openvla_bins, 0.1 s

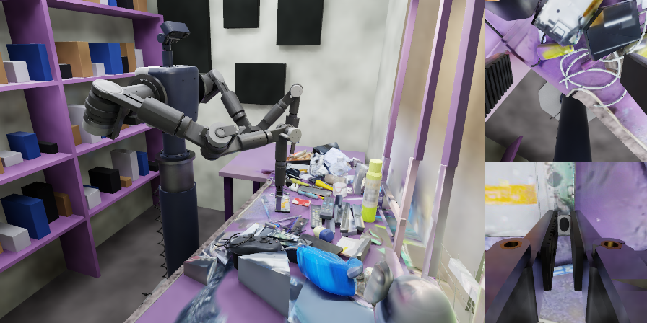R 156 190 1320, 0 94 34, -12 34 -93, 10. L 247 -57 1650, -8 93 37, 37 37 -85, 74. Camera 664, 0 -94 -34

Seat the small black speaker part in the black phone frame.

128 130 128 128 128 128 37 128 128 128 128 128 128 252
